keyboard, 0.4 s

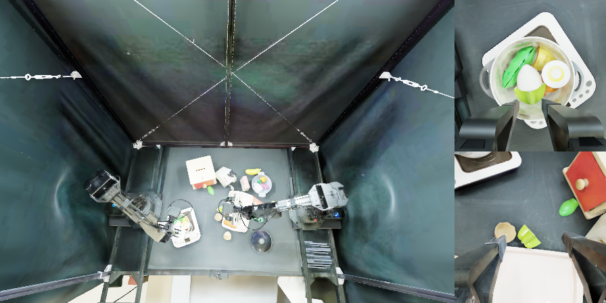R 9 1118 200, -68 71 20, 10 -18 98, 62. L -246 1134 97, 7 97 22, 97 -1 -26, 25. Camera 1261, 2 90 43, 100 -2 0

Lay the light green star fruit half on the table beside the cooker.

L> f9 x1
